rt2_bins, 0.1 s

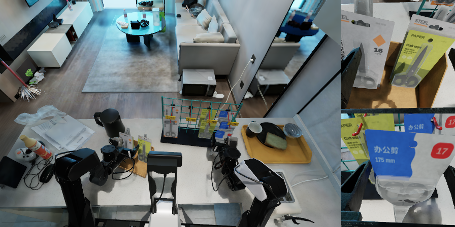R 410 -272 287, 98 -5 -22, -8 -99 -13, 84. L 382 218 212, 87 -29 -41, -22 -95 22, 100. Camera -43 -19 1051, 62 2 -79, 6 -100 1

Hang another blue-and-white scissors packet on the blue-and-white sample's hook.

0 130 122 129 120 127 131 147 129 135 125 140 126 124 1
